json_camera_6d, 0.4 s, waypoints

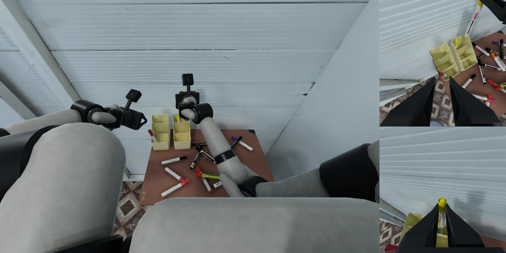R -31 -148 684, -26 -45 85, 97 -12 23, 14. L -207 -28 627, 31 4 95, 90 31 -30, 29. Base. Camera 654, 0 -70 -72
{"right": {"position": [-0.031, -0.148, 0.684], "rotation": [0.001, -0.885, -0.466, 0.966, -0.119, 0.229], "gripper": 0.014}, "left": {"position": [-0.207, -0.028, 0.627], "rotation": [0.301, -0.952, -0.061, 0.903, 0.305, -0.304], "gripper": 0.029}, "base": [0.000, 0.000, 0.000]}

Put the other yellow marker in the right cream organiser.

{"right": {"position": [-0.032, -0.110, 0.725], "rotation": [-0.007, -0.889, -0.458, 0.965, -0.126, 0.229], "gripper": 0.000}, "left": {"position": [-0.207, -0.028, 0.628], "rotation": [0.299, -0.952, -0.060, 0.901, 0.302, -0.312], "gripper": 0.030}, "base": [0.000, 0.000, 0.000]}
